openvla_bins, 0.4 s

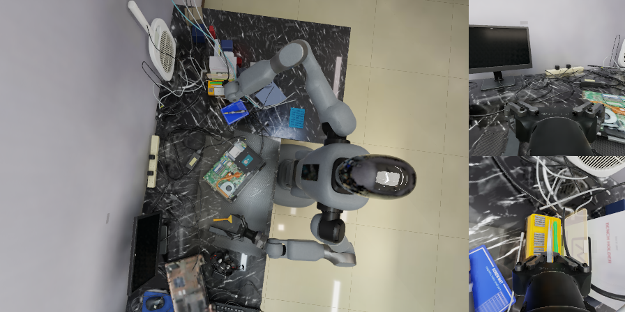R -72 -437 1393, -23 -39 89, 2 -92 -40, 12. L -44 375 1266, -88 -38 30, 41 -91 6, 102. Camera 1419, 0 -7 -100

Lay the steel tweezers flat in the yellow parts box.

125 124 137 128 128 128 12 128 128 128 128 128 128 255
